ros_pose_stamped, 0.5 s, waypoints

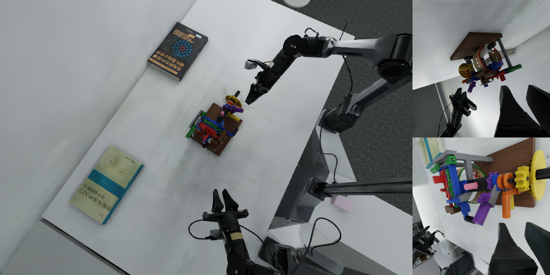R 346 -133 161, 19 67 -72, -18 -70 -70, 27. L 281 217 177, 60 -65 -47, 80 49 36, 27. Camera 321 237 876, 13 -22 -97, -87 -49 0
right_pose: {position: {x: 0.3460, y: -0.1334, z: 0.1609}, orientation: {x: -0.919, y: 0.119, z: -0.055, w: 0.372}}
right_gripper: {position: 0.0271}
left_pose: {position: {x: 0.2813, y: 0.2173, z: 0.1770}, orientation: {x: 0.496, y: 0.698, z: -0.103, w: 0.506}}
left_gripper: {position: 0.0266}

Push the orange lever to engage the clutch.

right_pose: {position: {x: 0.3455, y: -0.1265, z: 0.1527}, orientation: {x: -0.917, y: 0.121, z: -0.052, w: 0.375}}
right_gripper: {position: 0.0269}
left_pose: {position: {x: 0.2814, y: 0.2173, z: 0.1770}, orientation: {x: 0.496, y: 0.698, z: -0.102, w: 0.506}}
left_gripper: {position: 0.0260}
